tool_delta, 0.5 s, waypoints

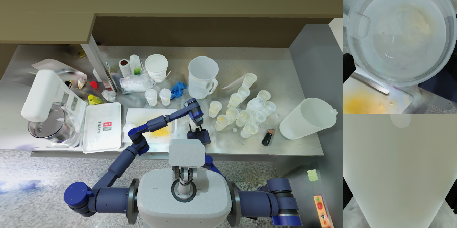R 161 1240 504, -15 9 99, 99 0 15, 67. L 143 1128 502, 15 98 9, 53 0 -85, 80. Camera 1286, -1 90 43, 100 1 0

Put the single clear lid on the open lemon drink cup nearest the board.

R500500500500500500497 L502501505500500500497
